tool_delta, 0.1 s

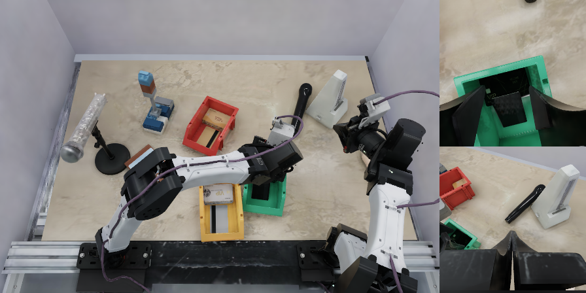R 321 733 462, -41 27 87, 91 1 42, 0. L 148 882 423, 25 71 66, 93 2 -37, 65. Camera 958, 0 88 48, 100 0 0

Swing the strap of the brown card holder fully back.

L507500494499500501499
